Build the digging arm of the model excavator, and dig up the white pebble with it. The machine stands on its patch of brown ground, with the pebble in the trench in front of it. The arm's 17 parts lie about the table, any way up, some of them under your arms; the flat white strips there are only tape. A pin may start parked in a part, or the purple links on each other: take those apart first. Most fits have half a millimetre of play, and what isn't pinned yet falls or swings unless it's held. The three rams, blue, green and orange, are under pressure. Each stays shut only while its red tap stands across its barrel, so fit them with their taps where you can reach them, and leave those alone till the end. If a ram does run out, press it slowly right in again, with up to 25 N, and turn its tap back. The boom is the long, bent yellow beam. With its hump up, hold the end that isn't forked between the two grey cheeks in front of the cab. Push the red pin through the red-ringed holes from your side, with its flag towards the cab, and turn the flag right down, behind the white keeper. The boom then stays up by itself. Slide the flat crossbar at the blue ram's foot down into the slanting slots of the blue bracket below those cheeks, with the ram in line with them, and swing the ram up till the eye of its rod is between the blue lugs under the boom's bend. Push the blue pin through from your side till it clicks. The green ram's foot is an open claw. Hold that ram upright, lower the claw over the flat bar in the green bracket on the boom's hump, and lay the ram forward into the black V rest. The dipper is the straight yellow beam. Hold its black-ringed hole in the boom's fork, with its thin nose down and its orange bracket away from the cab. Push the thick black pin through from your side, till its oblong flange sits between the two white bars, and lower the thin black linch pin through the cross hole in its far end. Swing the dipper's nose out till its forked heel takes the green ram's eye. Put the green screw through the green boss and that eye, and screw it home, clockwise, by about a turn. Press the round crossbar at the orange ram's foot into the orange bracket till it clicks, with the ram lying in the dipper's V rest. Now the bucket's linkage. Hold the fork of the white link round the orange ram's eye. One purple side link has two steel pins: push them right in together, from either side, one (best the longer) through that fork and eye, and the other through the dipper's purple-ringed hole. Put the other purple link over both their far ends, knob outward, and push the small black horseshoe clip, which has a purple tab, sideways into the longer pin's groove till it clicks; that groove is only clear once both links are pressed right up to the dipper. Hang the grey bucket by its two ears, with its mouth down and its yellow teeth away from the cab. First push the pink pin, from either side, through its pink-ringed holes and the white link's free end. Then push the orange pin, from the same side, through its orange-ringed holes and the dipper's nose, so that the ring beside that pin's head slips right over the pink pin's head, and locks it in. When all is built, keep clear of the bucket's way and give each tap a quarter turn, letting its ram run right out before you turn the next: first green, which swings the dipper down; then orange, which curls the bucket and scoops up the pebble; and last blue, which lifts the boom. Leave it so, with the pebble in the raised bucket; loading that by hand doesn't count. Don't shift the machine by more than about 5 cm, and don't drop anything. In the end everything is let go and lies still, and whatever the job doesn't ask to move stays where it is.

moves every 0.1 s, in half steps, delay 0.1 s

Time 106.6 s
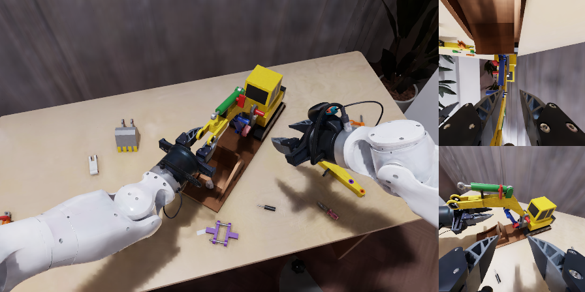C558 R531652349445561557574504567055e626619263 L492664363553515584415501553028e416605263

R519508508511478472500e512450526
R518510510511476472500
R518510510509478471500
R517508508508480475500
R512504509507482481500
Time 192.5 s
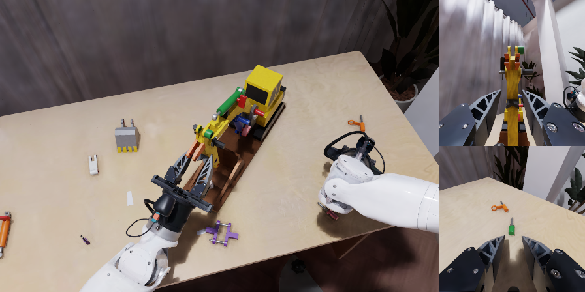C558 R590697364544561567583501445032e616620280 L490655341547459578586500449037e425645229

R518524527 L514488528
R518526527501502502500 L512484526
R515522522 L509488523e518512504
R515518516 L504492519e516512500
R509510506 L498498510
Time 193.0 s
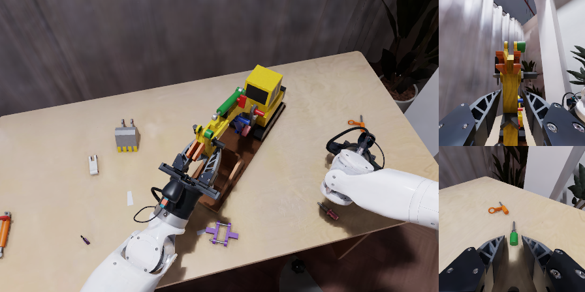C558 R594703371543561567583503444032e613622282 L494652347547460579586499449037e427646231

R504504499 L497502503
R499502498500502500468 L498504501500500502463
R499502498500502500468 L498504501500500502463
R500502498500500500483 L498502501500500502478
R502502499500500500486 L498502501500500500481
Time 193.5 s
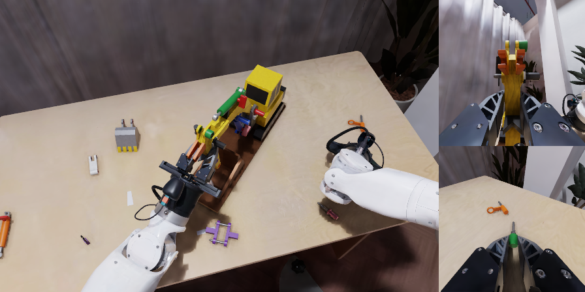C558 R594703371544561566582502443015e613622282 L494652347547461579586499449020e428646231

R502502499500500500486 L498502501500500500481
R502502499500500500486 L496502501500498500481
hold
hold
hold
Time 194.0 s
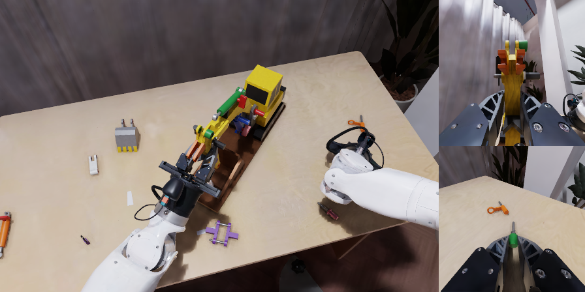C558 R594703371544560566582503443015e613622282 L493652347547460579586500449020e428646231

hold
R499486494
R498474489
R494470492
R495472497
R494478499
R496480499 Le508508492
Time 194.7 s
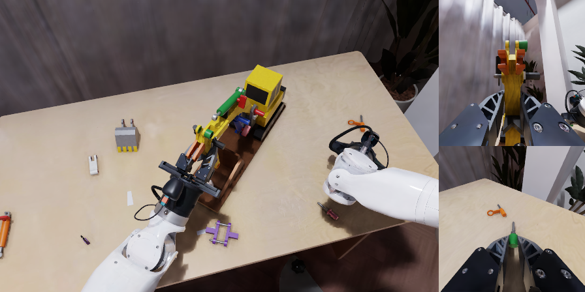C558 R594698368544561566582502443015e616620281 L493652347547460579586500449020e428647231

R496482499 Le511510490
R496482499
R496482499
R496484499
R498488501
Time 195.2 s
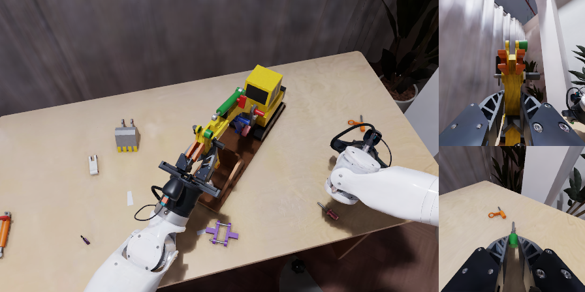C558 R594695367544561566582502443015e617618280 L493652347546460579586499449020e430648230

R497494503
R497496503
R497496503
R497496503
R497496503
R498496501
hold
